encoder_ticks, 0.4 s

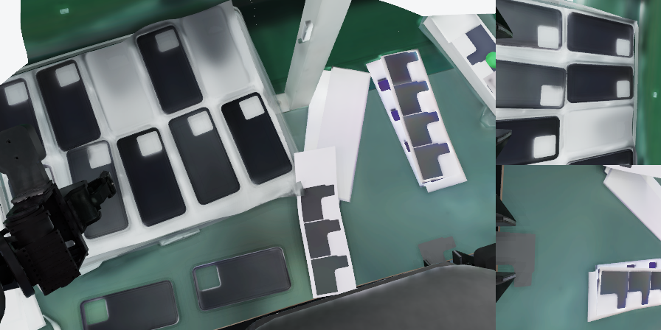R joints 75 -68 17 -129 -48 -13 -43, 103 -297 29, 58 1 -82, 3 -100 0, 48. L joints -42 79 -72 -134 116 15 63, 373 264 167, 49 5 -87, 10 -100 0, 88. Camera 183 42 865, 22 -6 -97, -27 -96 0
2903,1269,2241,579,1505,1905,1563,48,1569,2949,1226,527,3373,2222,2765,88

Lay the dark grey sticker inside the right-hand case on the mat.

2883,1282,2245,582,1500,1921,1566,48,1569,2950,1228,526,3373,2222,2765,88
